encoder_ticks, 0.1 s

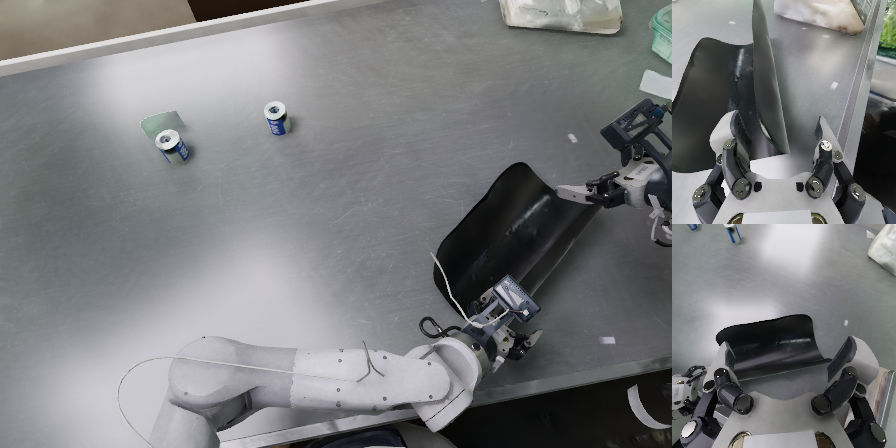R joints -100 -11 132 -103 2 -16 71, 455 -440 275, 76 32 -56, 40 -92 2, 126. L joints 22 -100 7 -93 19 40 -18, 296 -322 99, 40 -82 -40, -90 -44 0, 91. Camera 144 -31 874, 46 -1 -89, -20 -98 -9
907,1920,3549,878,2069,1870,2856,126,2293,913,2133,988,2264,2499,1838,91

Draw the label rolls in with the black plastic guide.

907,1920,3549,878,2069,1870,2856,126,2312,914,2147,1000,2271,2497,1856,70
